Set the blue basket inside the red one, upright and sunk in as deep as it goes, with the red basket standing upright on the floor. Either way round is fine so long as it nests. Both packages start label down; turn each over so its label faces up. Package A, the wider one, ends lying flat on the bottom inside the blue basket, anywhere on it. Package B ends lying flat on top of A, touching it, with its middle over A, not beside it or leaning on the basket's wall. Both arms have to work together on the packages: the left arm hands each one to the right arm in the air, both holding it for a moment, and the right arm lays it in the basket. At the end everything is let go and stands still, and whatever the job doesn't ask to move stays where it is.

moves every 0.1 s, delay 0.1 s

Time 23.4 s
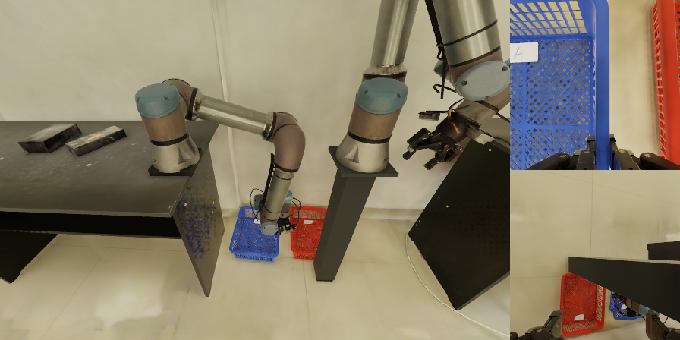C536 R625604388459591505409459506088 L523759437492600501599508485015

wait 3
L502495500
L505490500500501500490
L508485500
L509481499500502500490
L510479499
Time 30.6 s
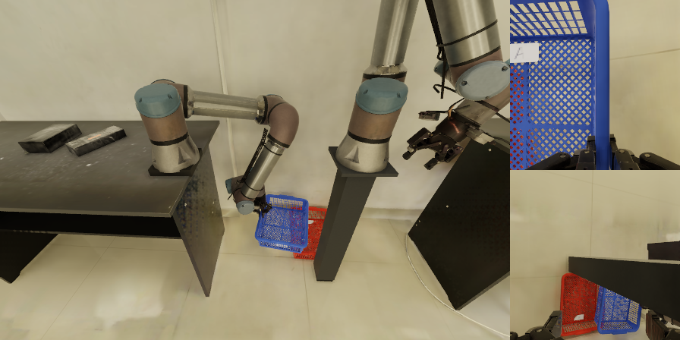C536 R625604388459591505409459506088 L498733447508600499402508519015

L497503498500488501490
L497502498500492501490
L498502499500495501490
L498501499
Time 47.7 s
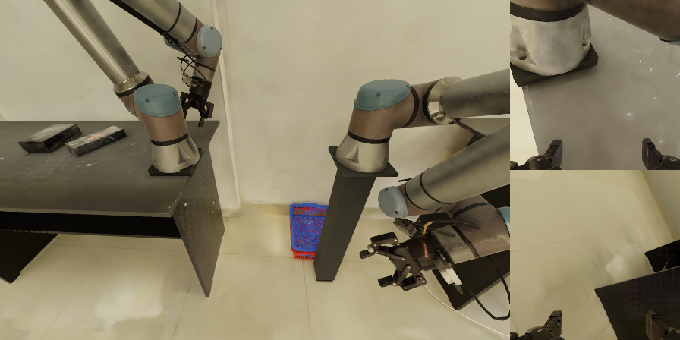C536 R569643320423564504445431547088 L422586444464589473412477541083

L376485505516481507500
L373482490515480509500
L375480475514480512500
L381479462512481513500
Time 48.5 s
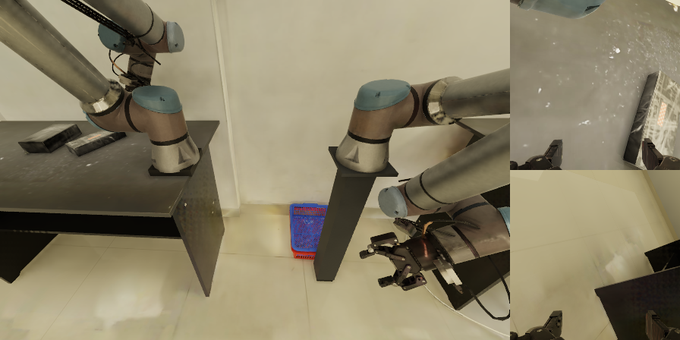C536 R569643320423564504445431547088 L365577433455587480411456505083

L456487462502490508500
L472491474501494506500
L484495485501496503500
L492497493
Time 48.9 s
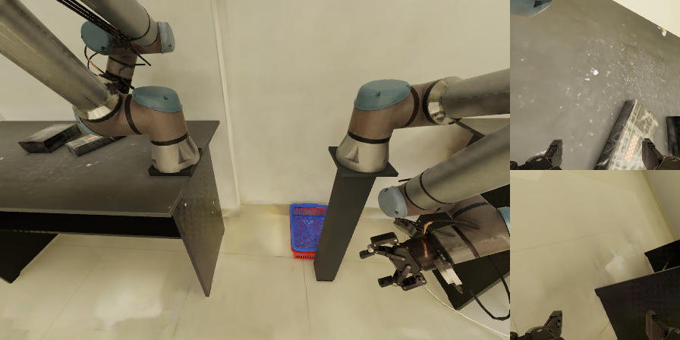C536 R569643320423564504445431547088 L357575425452585478413451499083

L496499497
L498499499
hold
hold
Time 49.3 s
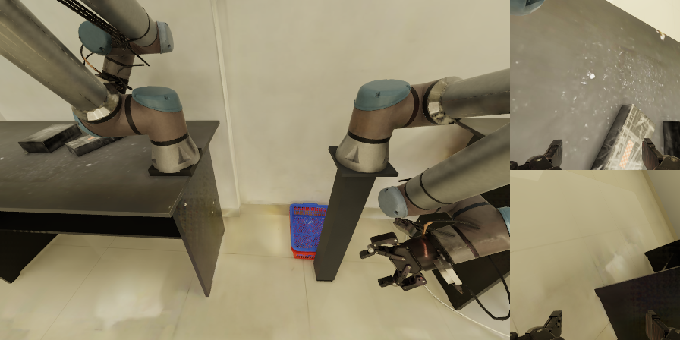C536 R569643320423564504445431547088 L356574424452585478413451498083

L500498502
L499492508499500497500
L497484517498500493500
L492476529497500488500
L483470542497500483500
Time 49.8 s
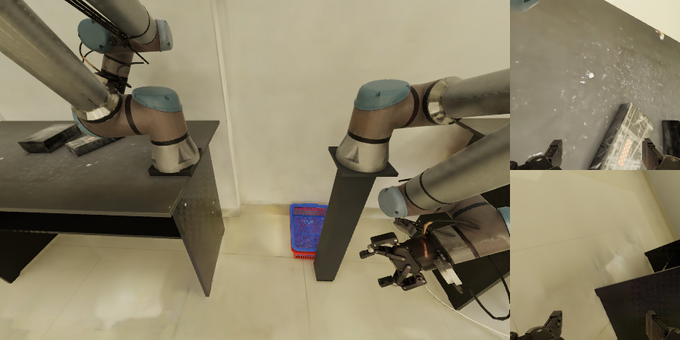C536 R569643320423564504445431547088 L355571427456587477411455498083

L470468555498500478500
L452470566500501475500
L431476573503502474500
L407487574507503474500
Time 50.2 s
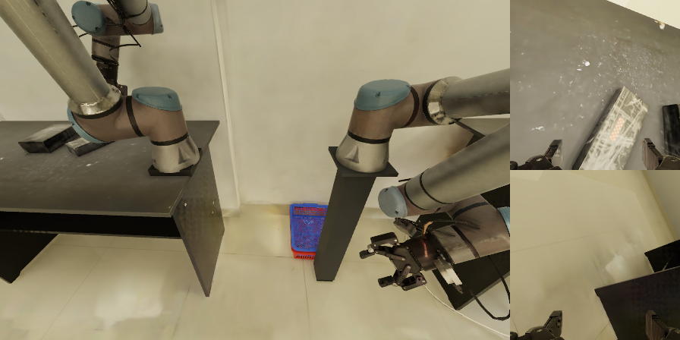C536 R569643320423564504445431547088 L346564442474594476404473499083

L385499569510504476500
L404504550509503482500
L393514539511504484500
L386522527513504487500
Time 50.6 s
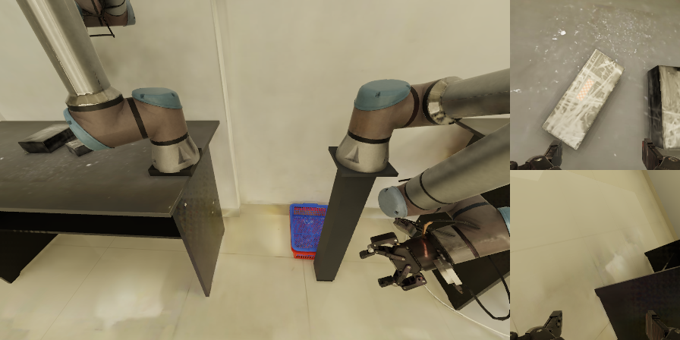C536 R569643320423564504445431547088 L324563455489598483401489500083

L378529517514505488500
L403525509511504492500
L407528501511504494500
L420527495509503496500
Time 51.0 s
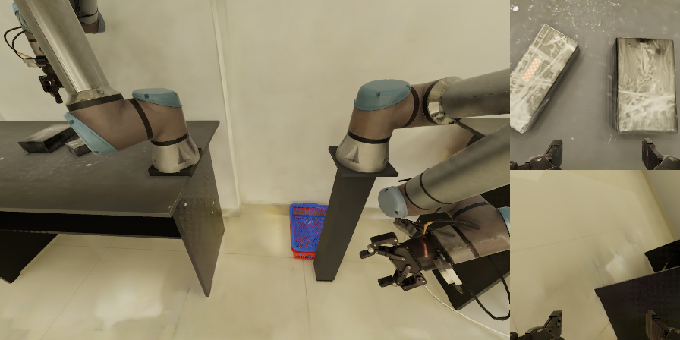C536 R569643320423564504445431547088 L298569459497600493400498503083

L436523494508503497500
L455517495506502498500
L473510497504501498500
L486506499
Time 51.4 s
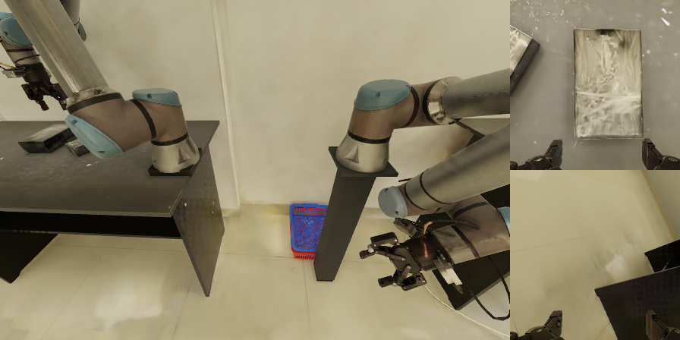C536 R569643320423564504445431547088 L283574457500600500400500505083

L494503500
L497502501
hold
hold
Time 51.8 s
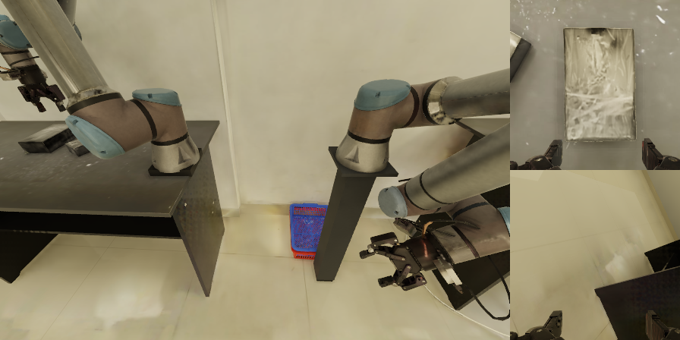C536 R569643320423564504445431547088 L282575457500600500400500505083

hold
hold
hold
hold
L501504504499500501470
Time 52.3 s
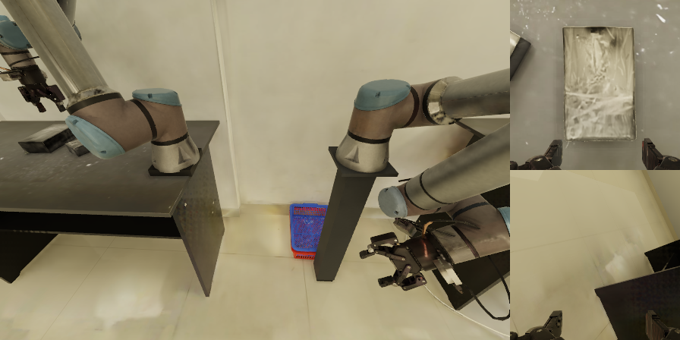C536 R569643320423564504445431547088 L282575457501600500400501505083

L500508508499500501470
L500513512499500501470
L500516514500499500490
L500518516500499500485
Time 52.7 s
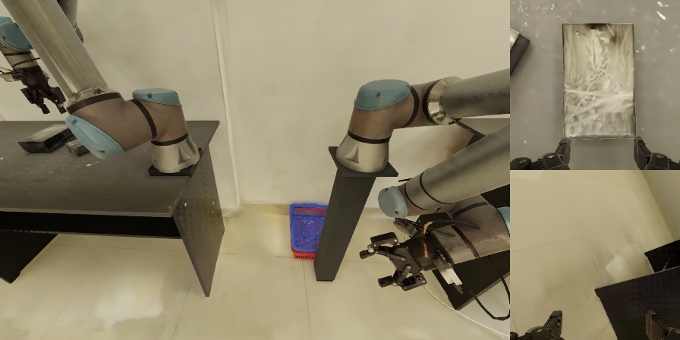C536 R569643320423564504445431547088 L282577459500600500400500505055

L499519516
L499519517
L499518518500499500500
L499514514
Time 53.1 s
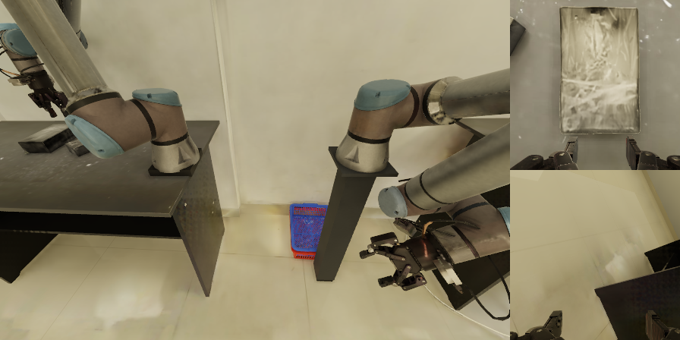C536 R569643320423564504445431547088 L282581462500600500400500504054

L499515513
L499516511
L499519509
L499521507
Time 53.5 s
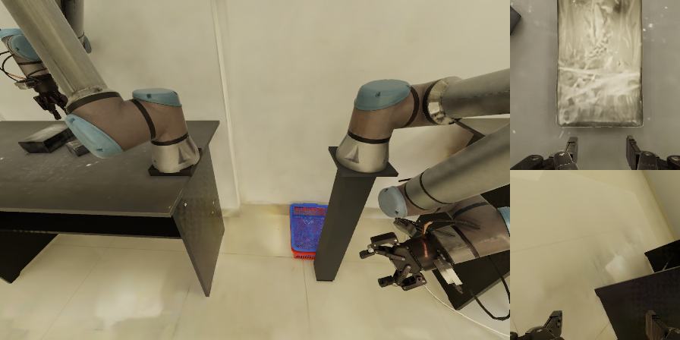C536 R569643320423564504445431547088 L282585465500600499400501503054

L499523504
L500525502
L500526501
L501521501
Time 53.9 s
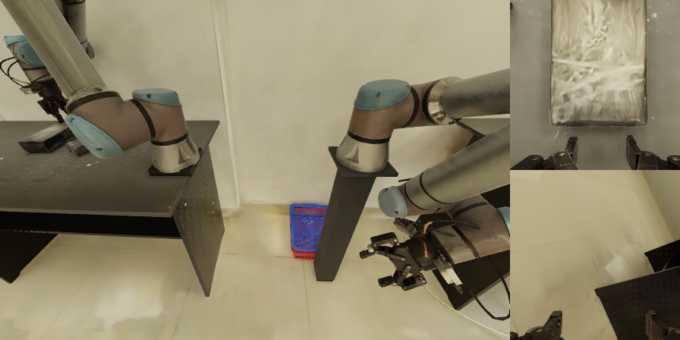C536 R569643320423564504445431547088 L282590466500600500400500503054

L501520499
L501520497
L500516491500499500500
L499513486
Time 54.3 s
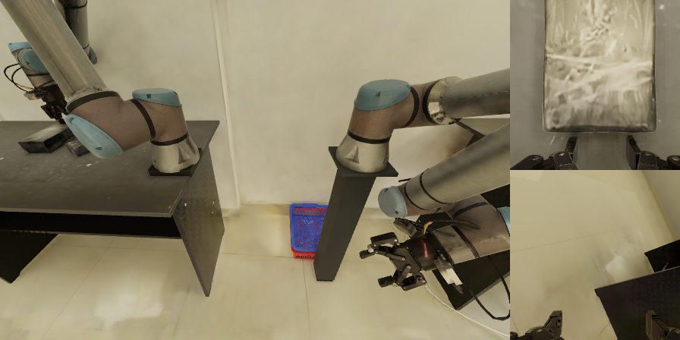C536 R569643320423564504445431547088 L282595466500600500400500503054

L499509480
L498505477500498500500
L498503476
L498501475500497501500
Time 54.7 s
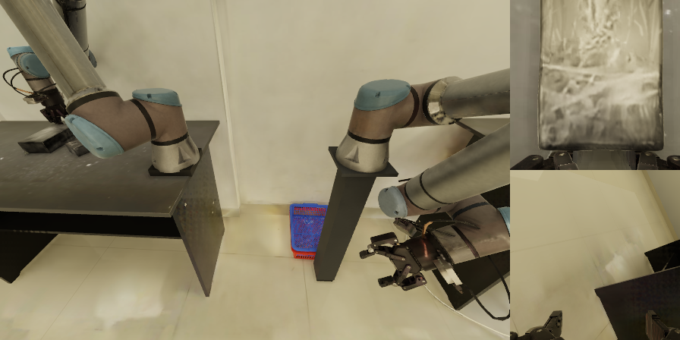C536 R569643320423564504445431547088 L282598462501600499400501502054

L498499475
L498499474
L498499474500498500500
L498499474501498500500
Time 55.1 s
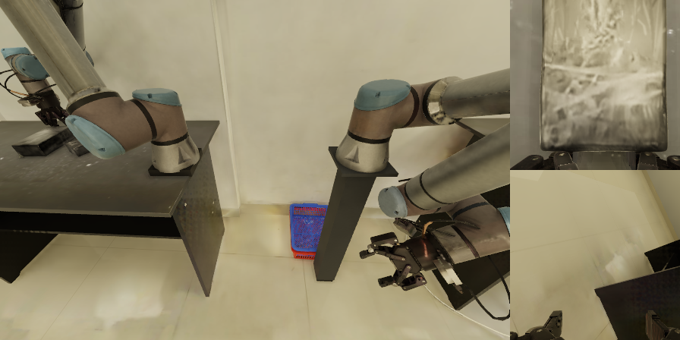C536 R569643320423564504445431547088 L281598456500600499400500500054

L498499479
L498499479501498500500
L499499478
L499499477500498500500
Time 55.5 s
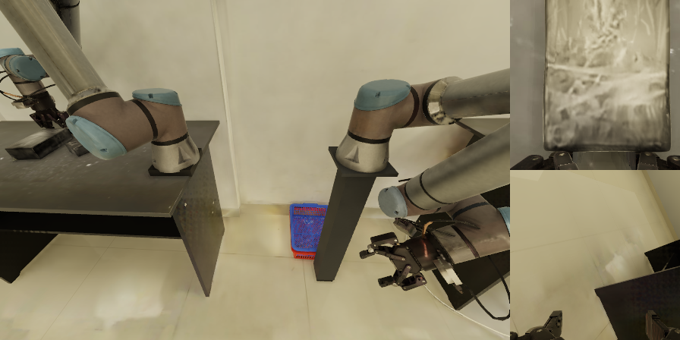C536 R569643320423564504445431547088 L281598451500600500400500499054

L499499475
L499499475500498500500
L499499474
L499499474500498501500
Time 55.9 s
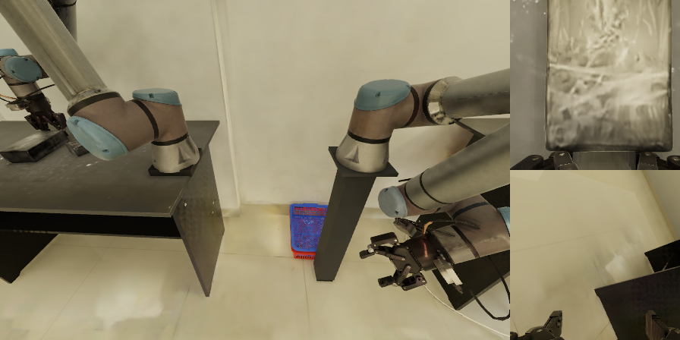C536 R569643320423564504445431547088 L281598445501600500400501497054

L499499474
L499499479
L500499479500498501500
L500499478
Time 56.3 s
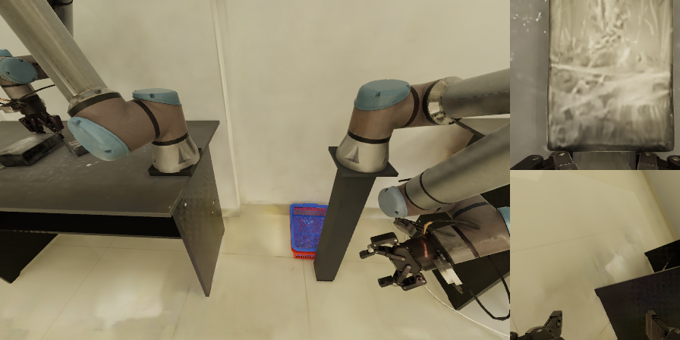C536 R569643320423564504445431547088 L281598440500600500400500496054

L500499477
L500499475
L501499475500498500500
L501499474
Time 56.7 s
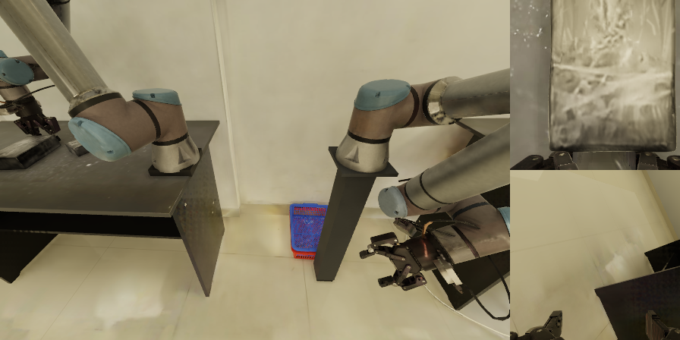C536 R569643320423564504445431547088 L281598434500600500400500495054

L501499474
L501499474
L500499479
L501499479
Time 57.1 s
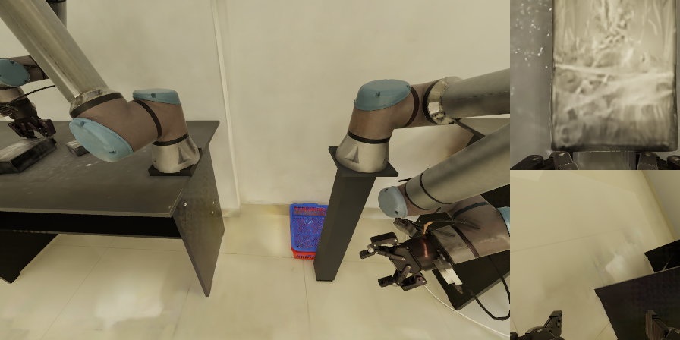C536 R569643320423564504445431547088 L281598428500600500400500494054

L501499479
L501499477500499500500
L501499476
L502499475
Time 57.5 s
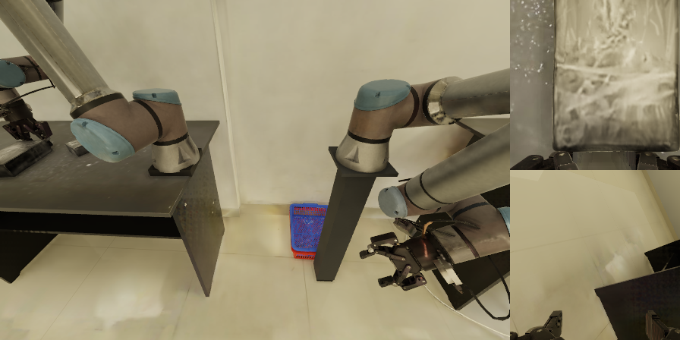C536 R569643320423564504445431547088 L281598424500600500400500493054

L502500474
L502500474
L502499474500499501500
L501499479
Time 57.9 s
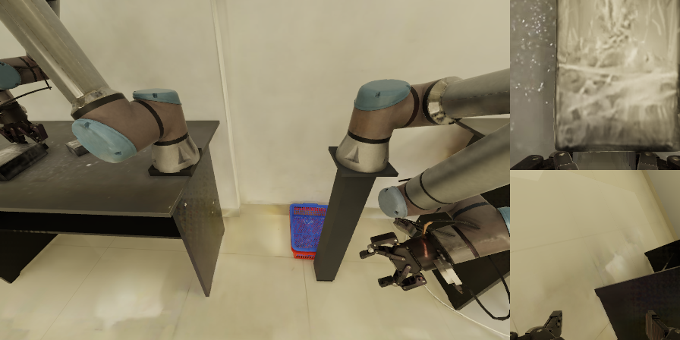C536 R569643320423564504445431547088 L282598418501600500400501493054

L502499479
L502499478
L502499477
L502499475
